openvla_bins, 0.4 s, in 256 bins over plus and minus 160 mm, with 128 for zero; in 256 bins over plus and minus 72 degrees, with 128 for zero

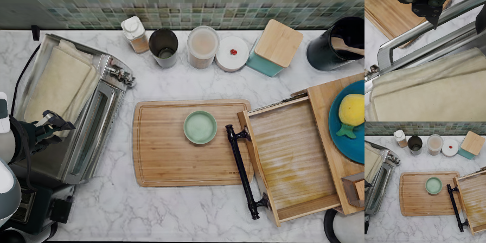R -291 26 647, 12 -7 99, -72 68 14, 47. Camera 946, -2 -4 -100

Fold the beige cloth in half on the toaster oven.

80 130 129 128 128 101 114
